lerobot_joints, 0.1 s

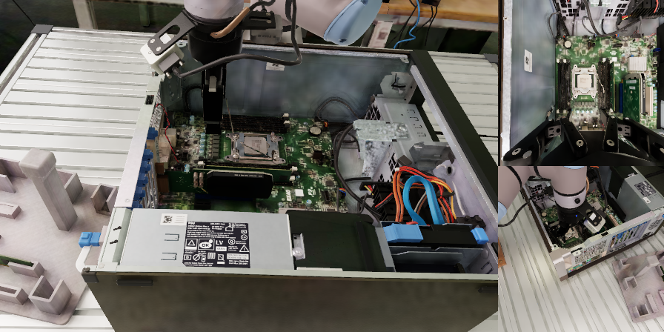R joints 47 -104 137 -124 -88 48, 334 -121 93, 0 0 -100, 100 0 0, 64. Camera 810 -105 492, -67 7 -73, 2 100 8
{"j1.pos": 47.1, "j2.pos": -103.7, "j3.pos": 137.0, "j4.pos": -123.5, "j5.pos": -88.5, "j6.pos": 47.6, "grip.pos": 74}

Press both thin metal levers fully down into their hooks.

{"j1.pos": 49.2, "j2.pos": -104.4, "j3.pos": 137.7, "j4.pos": -123.6, "j5.pos": -88.5, "j6.pos": 49.7, "grip.pos": 73}
